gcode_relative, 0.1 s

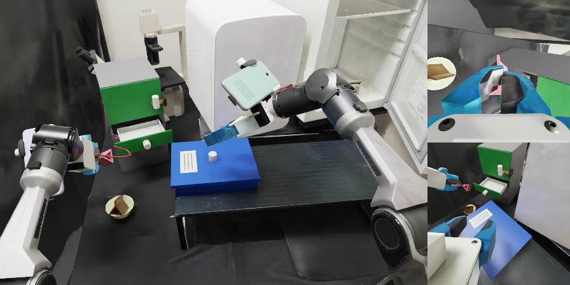R 386 -47 299, 56 58 -59, 72 -70 -1, 52. L 457 285 198, 72 14 -68, 67 12 74, 4. Camera -219 32 744, 79 -9 -61, -12 -99 -1

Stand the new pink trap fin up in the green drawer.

T1 G91 G1 X0.0 Y0.0 Z0.0 A0.0 B0.0 C0.0 S52.5
T2 G91 G1 X0.4 Y-1.8 Z9.6 A6.6 B0.6 C-5.6 S2.0
